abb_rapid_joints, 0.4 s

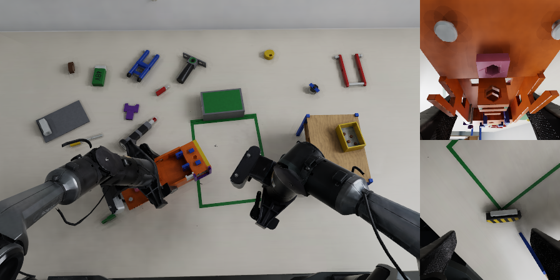R joints 42 86 -51 -2 58 -15, 196 -136 119, 6 1 -100, 84 -53 5, 100. L joints -23 97 -39 -54 24 -94, 264 106 67, 23 -44 -87, 89 46 0, 80. Camera 3 3 850, 41 -1 -91, -2 -100 0
T_ROB_R: MoveAbsJ [41.6,85.6,-51.1,-2.2,58.5,-15.1], vmax, fine, tool0;
T_ROB_R: g_MoveTo 99.8;
T_ROB_L: MoveAbsJ [-23.4,97.0,-38.7,-54.1,24.5,-94.3], vmax, fine, tool0;
T_ROB_L: g_MoveTo 79.9;

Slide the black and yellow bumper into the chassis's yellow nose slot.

T_ROB_R: MoveAbsJ [38.3,95.3,-52.1,-3.3,55.6,-19.5], vmax, fine, tool0;
T_ROB_L: g_MoveTo 38.5;
